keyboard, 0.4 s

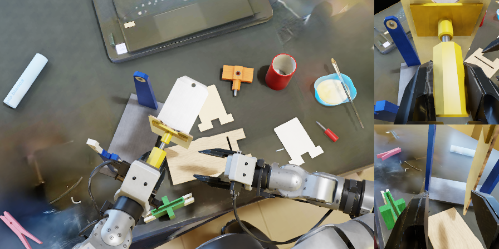R 28 821 176, -95 23 23, 20 -13 97, 41. L -58 763 172, 36 41 84, 89 11 -43, 26. Camera 979, 0 95 30, 100 0 0

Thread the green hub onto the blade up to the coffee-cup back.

R> a14 f30 s21 k2 q14 l7 z16 L> a28 r21 s4 i6 e5 j10 x26
